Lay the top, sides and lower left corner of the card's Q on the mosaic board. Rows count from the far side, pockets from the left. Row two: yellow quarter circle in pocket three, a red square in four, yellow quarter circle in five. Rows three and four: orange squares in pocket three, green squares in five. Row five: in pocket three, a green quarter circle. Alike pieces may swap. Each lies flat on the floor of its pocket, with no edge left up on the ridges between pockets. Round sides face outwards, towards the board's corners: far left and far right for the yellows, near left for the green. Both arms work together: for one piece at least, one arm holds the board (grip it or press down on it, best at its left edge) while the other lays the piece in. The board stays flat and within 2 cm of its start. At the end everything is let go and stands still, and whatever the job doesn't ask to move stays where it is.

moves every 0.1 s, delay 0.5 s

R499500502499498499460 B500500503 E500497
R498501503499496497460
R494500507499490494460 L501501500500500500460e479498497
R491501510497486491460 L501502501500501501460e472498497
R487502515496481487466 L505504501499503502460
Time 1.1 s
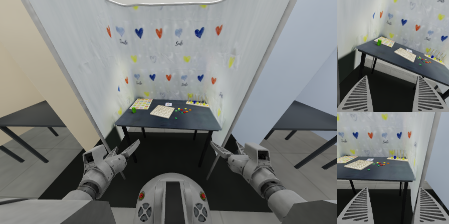C533 R574603333504536593600499496119e549564171 L444608334503538592594467510119e455563170 E500533

R485500519496477485490 L505504502499502501460
R482500522495472482500 L507506503499503501460e473503502
R481501524495469480500 L508509503499504502460e468503504
R480500527494466477500 L511509504499505504475
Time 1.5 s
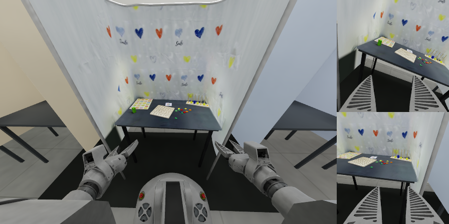C533 R572604335496539592599491508041e559570174 L445608334504538592594467510074e451563170 E500533

R481500529494464475500e602487595 L510508505499505504500
R482499531494462473500e592463604 L511511505499505504500
R482499531494461472500 L511513505498506504500
R482498533494460472500 L512512505498506504500
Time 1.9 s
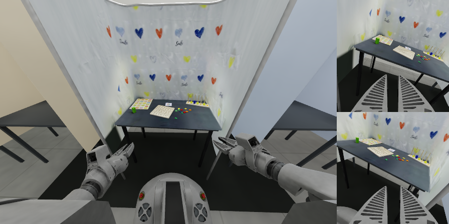C533 R565606342473551582584470546030e587580192 L447611334507540591595470506004e443564170 E500533

R487495536495460471500 L511512505498506504500
R493490539496460470500e493473619 L512512505498506504500
R496486545496455467500e474479630 L512511505499506504500
R493482553495449463500e467449643 L511510504499505503500
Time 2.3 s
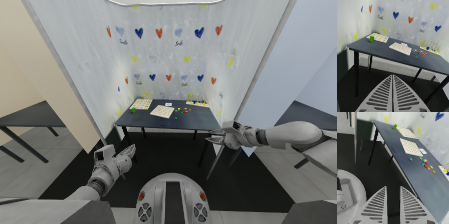C533 R555610351457572555535458583030e619573226 L452615336512542590597475499000e437567173 E500533

R489481556494442458500e456414655 L509509504499504503500
R494480557495438453500e446384657 L508508503499504503500e483505510
R503479558496435447500e432365657 L506507502499503503500e484504509
R517477558498436444500e425355645 L504505502
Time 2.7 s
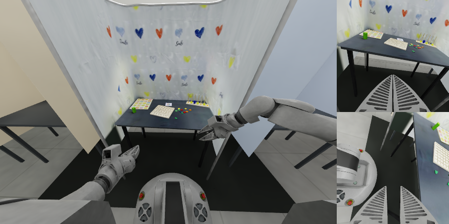C533 R548616354457584532496462593030e628559256 L457619338517544588598480492000e432571177 E500533

R533476559501438442500e418349632 L503503501499501500500
R551473559505446444500e423354609 L501503501
R566469560508456448500e431364584
R573463559510468456500e447385557
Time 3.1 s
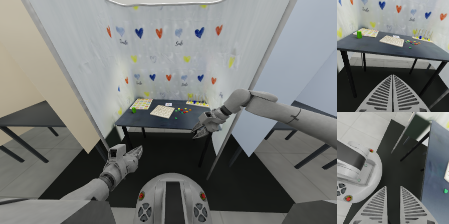C533 R534618359453587515469468590030e621557278 L460622339520546587598484486000e428574180 E500533

R566458555510481468500e463413533
R537460542509491483500e480448514
R505477518505497496500
R499495502
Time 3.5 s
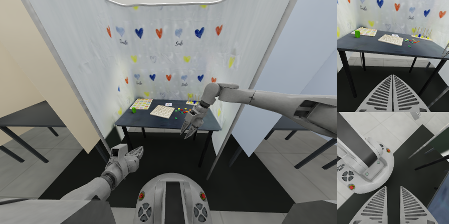C533 R526623360472596494429483569030e609541301 L460623340520546586598484486000e426574182 E500533

hold
hold
Re498485500
Re495470500
